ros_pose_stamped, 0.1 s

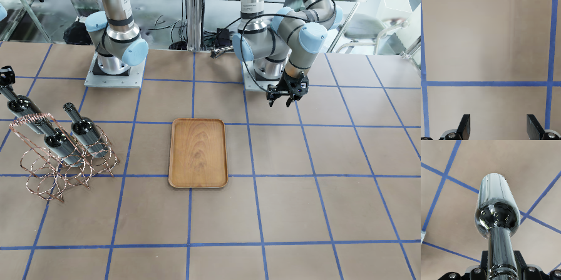R 347 -602 232, -34 -20 -92, 50 -86 0, 31. L 295 342 121, 0 0 -100, 1 -100 0, 64. Camera 872 11 825, -50 6 -86, 2 100 6
right_pose: {position: {x: 0.3471, y: -0.6017, z: 0.2317}, orientation: {x: 0.946, y: 0.255, z: -0.192, w: 0.052}}
right_gripper: {position: 0.0307}
left_pose: {position: {x: 0.2950, y: 0.3416, z: 0.1205}, orientation: {x: -1.000, y: -0.004, z: 0.000, w: 0.002}}
left_gripper: {position: 0.0641}

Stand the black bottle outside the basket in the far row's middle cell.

right_pose: {position: {x: 0.3472, y: -0.6019, z: 0.2376}, orientation: {x: 0.946, y: 0.255, z: -0.193, w: 0.051}}
right_gripper: {position: 0.0000}
left_gripper: {position: 0.0642}
